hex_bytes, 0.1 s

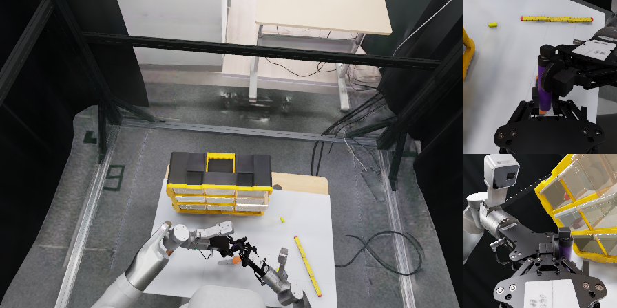R 53 1135 244, -73 -30 62, 41 53 74, 0. L 41 1171 253, 80 60 4, 18 -19 -96, 16. Camera 1346, 2 87 49, 100 -2 0

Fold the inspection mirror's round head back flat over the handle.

84C7AA763800800800FFF800800800800800800FFF
